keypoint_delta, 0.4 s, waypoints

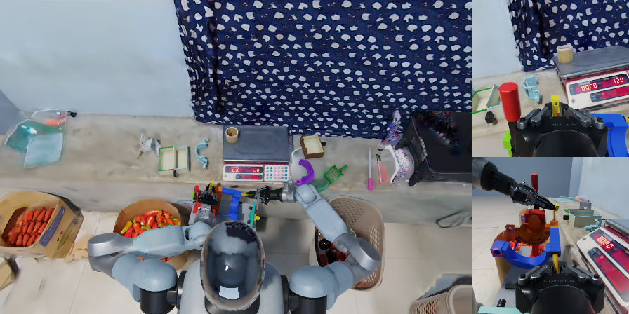R 49 1287 568, -92 36 16, 15 -5 99, 11. L -117 1211 584, 6 38 92, 98 16 -13, 15. Camera 1334, 0 85 52, 100 0 0

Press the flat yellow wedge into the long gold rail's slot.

R500500500502499510498500489 L497514501484499502514504498
